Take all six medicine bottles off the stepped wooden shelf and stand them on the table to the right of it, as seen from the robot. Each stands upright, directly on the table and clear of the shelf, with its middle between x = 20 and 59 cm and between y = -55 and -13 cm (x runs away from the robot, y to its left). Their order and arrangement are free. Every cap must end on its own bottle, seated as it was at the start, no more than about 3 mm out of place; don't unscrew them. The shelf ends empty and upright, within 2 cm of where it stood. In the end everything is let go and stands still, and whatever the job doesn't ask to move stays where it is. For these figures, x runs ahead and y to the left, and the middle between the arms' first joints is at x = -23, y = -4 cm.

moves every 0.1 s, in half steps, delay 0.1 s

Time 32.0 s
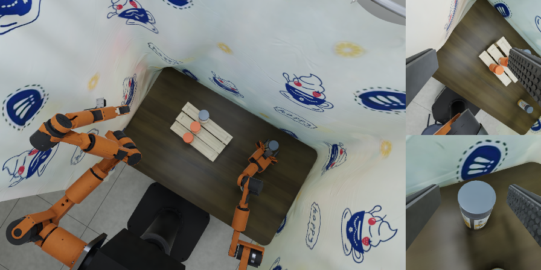C584 R590846279559564549564500423071e533803161 L421747305514595528597481515073e434738265

R454498513500492500500e487502501
R335486540497470499500e455510499
R189470557497442499500e421516493
R281478535500460500500e445510493
R243470514499454503500e437510491
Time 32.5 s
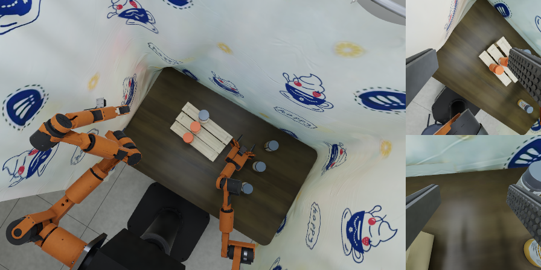C584 R552843287545565561581499441071e526805160 L421747305514595528597481515073e434738265

R136446491500432500500e415510486
R242460489502452503500e438506490
R302464469501462502500e454502490
R325464465501466502500e460502491
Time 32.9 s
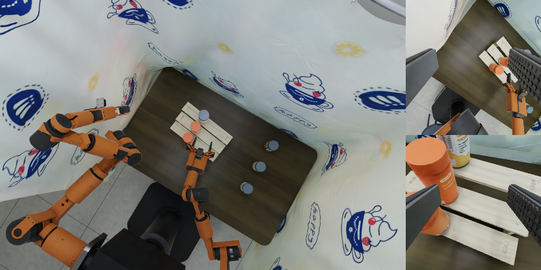C584 R497835285521565573596500473071e513806158 L421747305514595528597481515073e434738265

R396478478501480502500e475500494
R485498495
hold
hold
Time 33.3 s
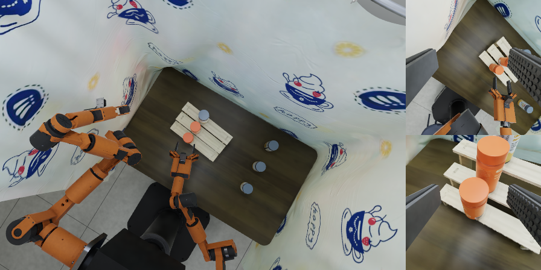C584 R479830281511564576599501485071e508806158 L421747305514595528597481515073e434738265

hold
R501510506
R503520512
R503524512
R501526513e524496513
R501526513e528494516
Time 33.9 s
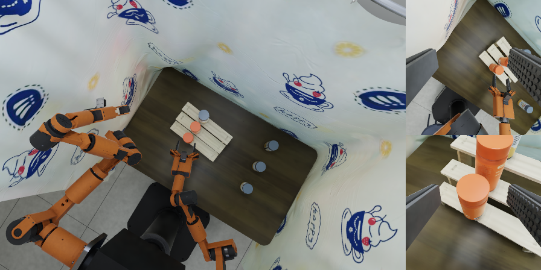C584 R479835283511565575599501485071e509806158 L421747305514595528597481515073e434738265

R505524516
R504524514
R502520511
R502520511
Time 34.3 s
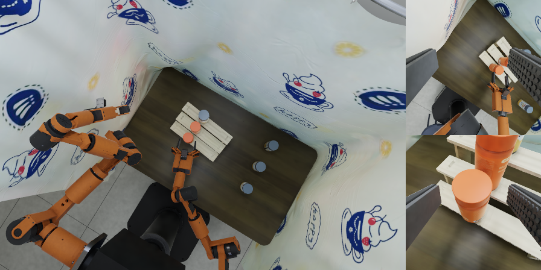C584 R480840286511565575599500485071e512805161 L421747305514595528597481515073e434738265

R503522512e520494514
R503524512e522492517
R504522514
R504524514
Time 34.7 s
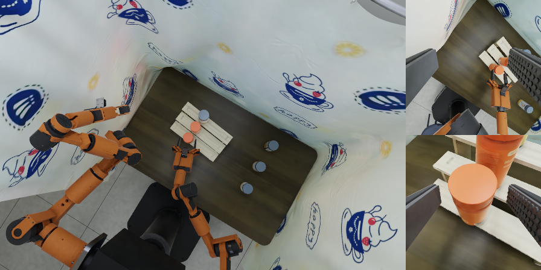C584 R480845288511565576599500485071e515804163 L421747305514595528597481515073e434738265

R501524513
R502522511
R501518509
R500512507
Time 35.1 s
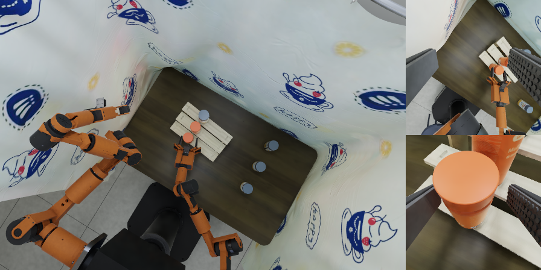C584 R482851291512565575599500485071e515803164 L421747305514595528597481515073e434738265

R500508504500500500493e510496508
R500506504500500500493e510496508
R501502502500500500468
R500500500501500502473
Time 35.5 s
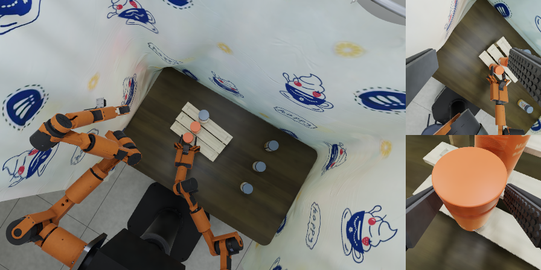C584 R481852292511565575599500485060e515803165 L421747305514595528597481515073e434738265

R500500500500500500483
R500500500500500500489
R500500500500500500489
R500500500500500500489
R495490496
R491480489
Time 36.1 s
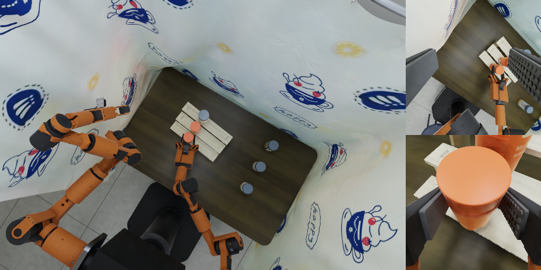C584 R481851292511564576599500485049e515803165 L421747305514595528597481515073e434738265

R490476487
R490478487
R490478487
R491480489
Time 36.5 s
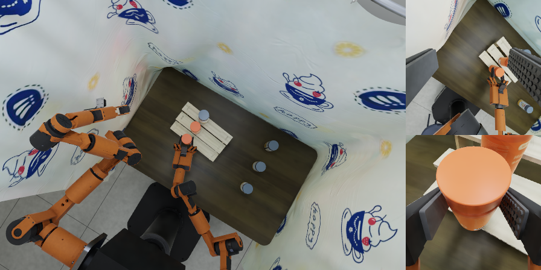C584 R479846289511564576599501485049e515803164 L421747305514595528597481515073e434738265

R494490494
hold
hold
hold
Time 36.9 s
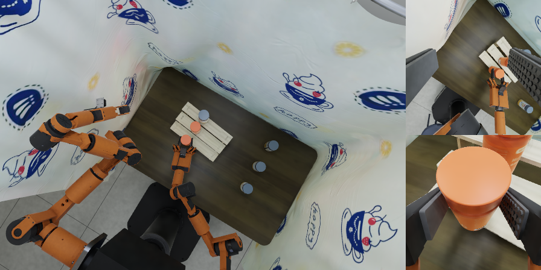C584 R478845288511564576599500485049e514805162 L421747305514595528597481515073e434738265

R505498492501504502490e496508489
R523496472504512507490e483524456
R556498446504522511490e468542415
R605506414503534510490e454550383
R654518383501546506490e445546361
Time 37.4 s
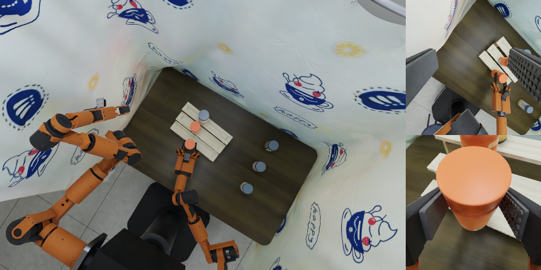C584 R490843278519562576595507470049e508810148 L421747305514595528597481515073e434738265

R688530351496552500490e443534354
R695536330491552493490e449520363
R667532340490544492490e458508387
R606520388491528493490e473502428
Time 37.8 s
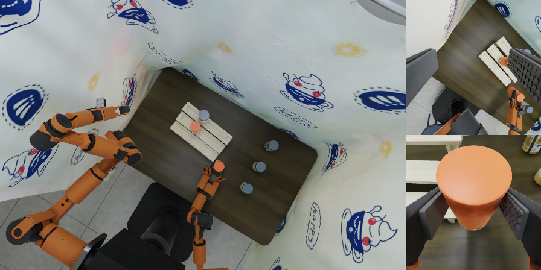C584 R524848251543564564581504441049e500815126 L421747305514595528597481515073e434738265

R541508452496510498490e490500471
R507502491
hold
hold
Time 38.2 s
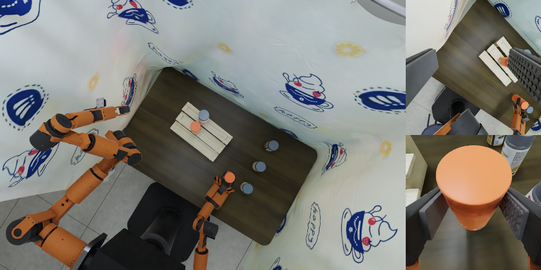C584 R534850240550565558576500435049e497815117 L421747305514595528597481515073e434738265

hold
R500512500500500500508
R500524500
R500528500
R500528500e524506497
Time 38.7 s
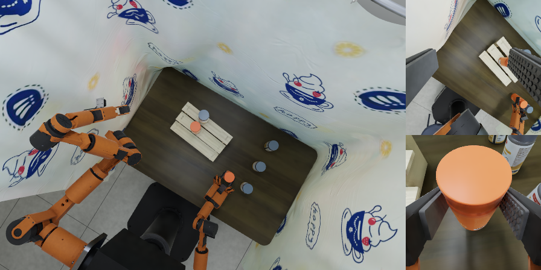C584 R534853241549565558576501435050e498816117 L421747305514595528597481515073e434738265

R500530500e527506498
R503528501
R502528499
R500520500
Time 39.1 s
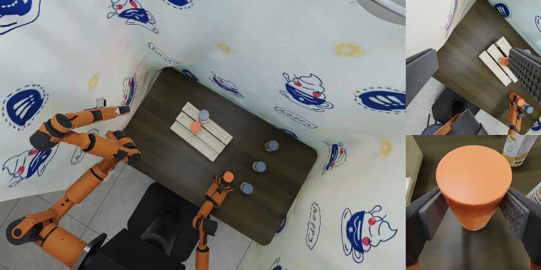C584 R534859241549565558576501435050e501816116 L421747305514595528597481515073e434738265

R500512500
R500508500
R500506500500500500523e515504502
R500502500500500500523e515504502
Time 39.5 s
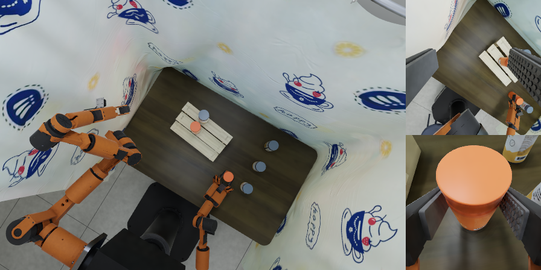C584 R533862241549565558576501435054e502817116 L421747305514595528597481515073e434738265

R502500499499500498518
R500500500500500500505
hold
hold
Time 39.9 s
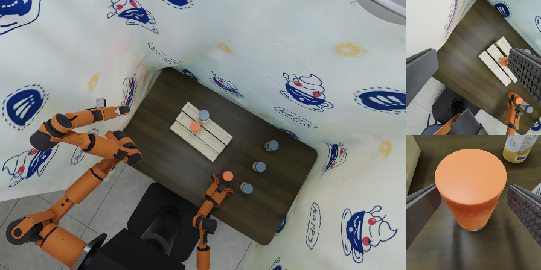C584 R533862241549565558576501435071e503817116 L421747305514595528597481515073e434738265

hold
R502488499
R500476500
R500472500
R500472500
R500474500
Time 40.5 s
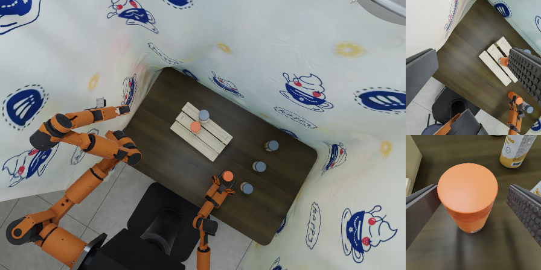C584 R534857240550564558576500435071e503817117 L421747305514595528597481515073e434738265

R500474500
R500472500e513502511
R498472501e516502511
R499472503
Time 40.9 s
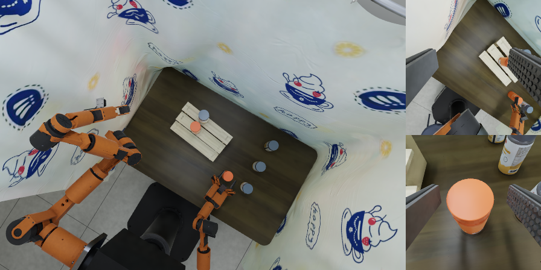C584 R534851241549565558576501435071e503817118 L421747305514595528597481515073e434738265

R500474500
R500486500
R500496500
hold
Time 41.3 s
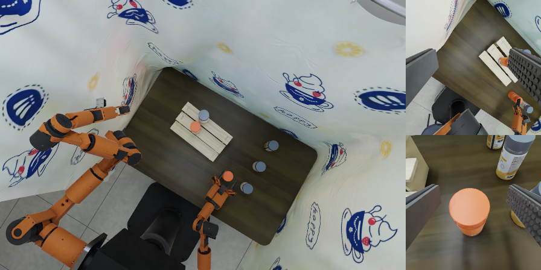C584 R534847240550564558576500435071e504817120 L421747305514595528597481515073e434738265

hold
R481500530500494500500e501498521
R432494601499474503500e505492574
R374476675500452504500e510478629
R335450712502442503500e511458663
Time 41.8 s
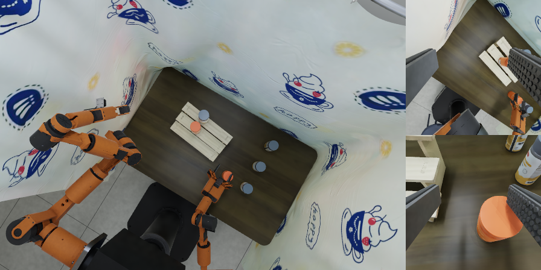C584 R525847254541566563584500446071e505815129 L421747305514595528597481515073e434738265

R326430704503440501500e511440666
R349426660503448498500e505438637
R403446595503468498500e502456585
R461476537502488499500e502480534
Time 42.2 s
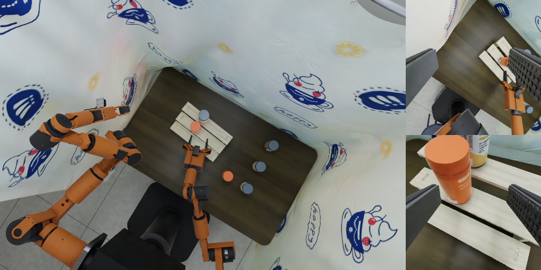C584 R492835291513565575598501482071e507806158 L421747305514595528597481515073e434738265

R492494507
hold
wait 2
R502508511
R504516519
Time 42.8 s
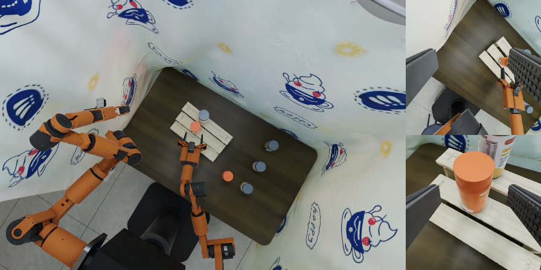C584 R489834294511565576599501485071e507803162 L421747305514595528597481515073e434738265

R504516523
R504514523e531488525
R501510518e536490525
R505510520
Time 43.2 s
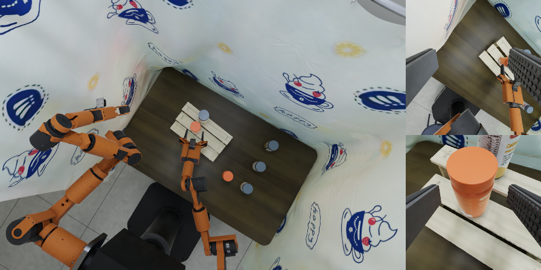C584 R489837298511565575599501485071e509801165 L421747305514595528597481515073e434738265

R506514522
R504516523
R503516524e519484524
R500510519e523486523
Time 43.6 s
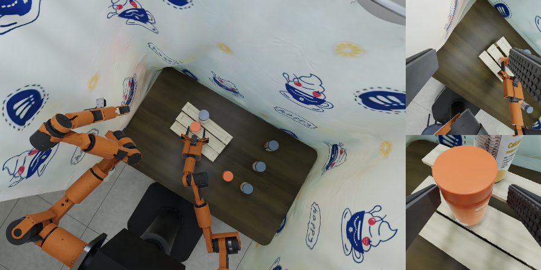C584 R491841302511565575599500485071e512799169 L421747305514595528597481515073e434738265

R503504512502500499493
R502504508500500500493
R502502503500500500468
R501500502500500500473
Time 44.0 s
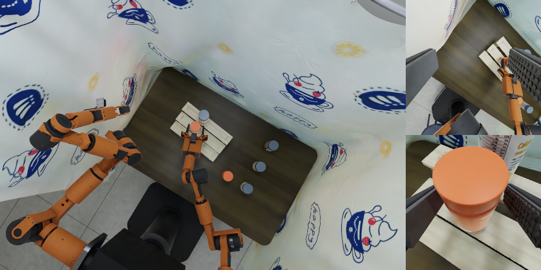C584 R491842305511565575599500485056e514797172 L421747305514595528597481515073e434738265

R500500500500500500483
R498498501500500500489
R498500501500500500489
R500500500500500500489
R498488497
R494476494
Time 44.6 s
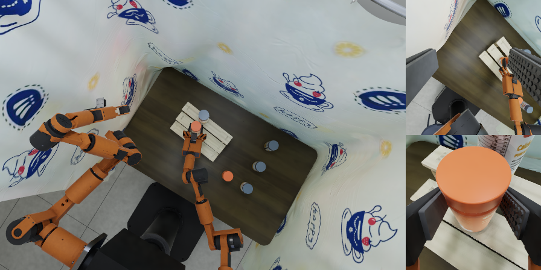C584 R491842305511565576599500485050e515797172 L421747305514595528597481515073e434738265

R494472494e522494510
R496472493e526492512
R497472495
R495474496
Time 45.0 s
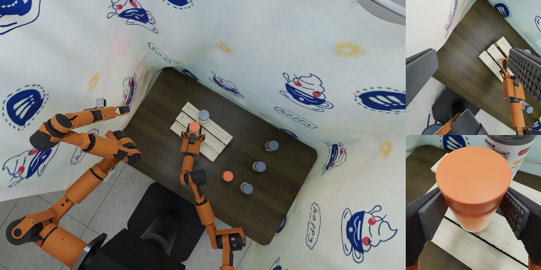C584 R489836303511564576599500485050e517796174 L421747305514595528597481515073e434738265

R495472496
R495472496e518492510
R494472494e522490513
R497470495
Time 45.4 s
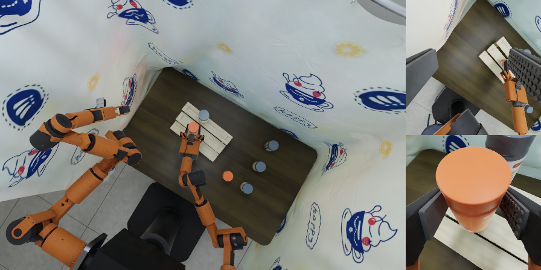C584 R488830302511565576599500485050e518795175 L421747305514595528597481515073e434738265

R497472495
R494474494
R496484498
R500496500e510496506
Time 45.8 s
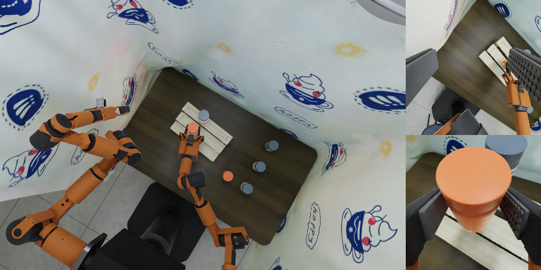C584 R488825301511565576599500485050e520794176 L421747305514595528597481515073e434738265

Re509496504
hold
hold
hold
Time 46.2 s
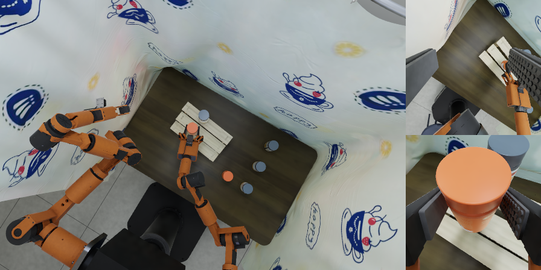C584 R487825301511565576599500486050e521794176 L421747305514595528597481515073e434738265

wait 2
R525500499501502502490e509506492
R596502494499508505490e530522473
R688506483497516507490e555536451
R759508462499522503490e570544430
R790504439502526499490e576544420
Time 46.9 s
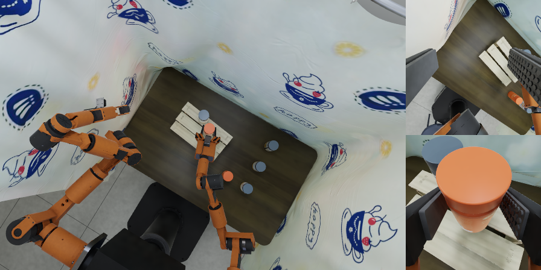C584 R522825298516565574597502477050e530799168 L421747305514595528597481515073e434738265

R764502427501524497490e565534426
R677500441500516496490e541520452
R574502472499508498490e517508478
R511502496
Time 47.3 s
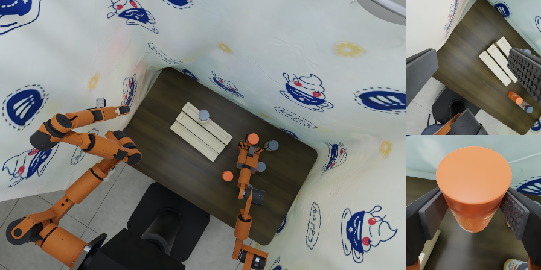C584 R560825287527565571594500465050e540804158 L421747305514595528597481515073e434738265

hold
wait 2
R501518502e496504493
R504562507e485512483
R504612507e476520472
